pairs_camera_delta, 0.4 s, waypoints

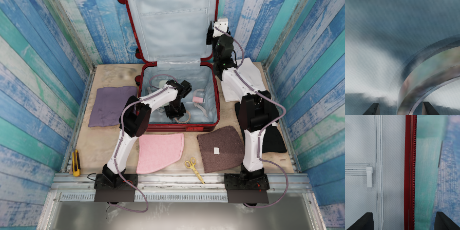R 203 -424 877, -1 -96 30, 99 -4 -10, 44. L 14 19 1040, 2 56 83, 97 -22 13, 30. Camera 947, -2 -50 -87

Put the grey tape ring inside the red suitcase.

R: position x=+0 y=+0 z=+0 grip=-1 | L: position x=+3 y=-19 z=-27 rotation rx=+1.0 ry=+0.8 rz=+0.3 grip=+2
